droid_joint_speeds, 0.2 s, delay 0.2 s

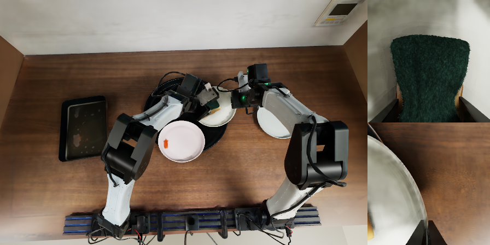R joints 3 112 76 -32 -9 1, 444 -197 55, 35 18 -92, 11 -98 -15, 3. L joints -31 128 89 -21 23 24, 422 -74 35, 20 -57 -79, -88 -47 12, 49. Camera 70 27 794, 36 -1 -93, -3 -100 0

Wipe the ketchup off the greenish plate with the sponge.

[0.00, 0.00, 0.00, 0.00, 0.00, 0.00, 1.00, 0.15, -0.33, -0.22, -0.31, 0.03, 0.14, 0.59]
